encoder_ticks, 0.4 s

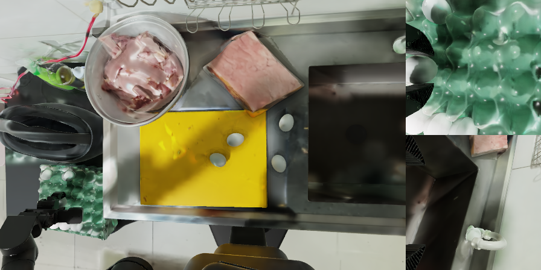R joints 36 -10 -59 -139 -7 42 71, 267 -447 345, 75 30 -59, 38 -93 1, 105. L joints 72 51 42 -83 -49 -17 -39, 22 731 130, -2 33 -94, -100 4 3, 41. Camera 299 7 1081, -1 16 -99, 1 -99 -16
2462,1933,1378,468,1970,2527,2851,105,2862,2632,2525,1098,1491,1849,1603,41

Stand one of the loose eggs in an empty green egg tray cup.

2462,1933,1378,468,1970,2527,2851,105,2841,2639,2495,1115,1486,1859,1613,35
